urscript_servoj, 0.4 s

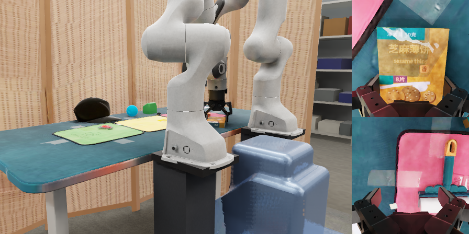R joints -6 -2 -17 -142 0 140 113, 435 -428 165, 0 1 -100, -1 100 1, 85. L joints -47 29 -14 -129 16 157 -62, 237 -226 11, 0 -1 -100, -85 -53 1, 85. Camera -598 898 288, 69 -70 -18, -71 -70 0
servoj([-0.0968, -0.0277, -0.2885, -2.4757, -0.0082, 2.4452, 1.9667]) # right
rq_move(0) # right
servoj([-0.8272, 0.5001, -0.2471, -2.2599, 0.2815, 2.7361, -1.0809]) # left
rq_move(0) # left

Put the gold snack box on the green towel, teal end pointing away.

servoj([-0.8293, 0.4929, -0.2397, -2.2617, 0.2811, 2.7253, -1.0835]) # left
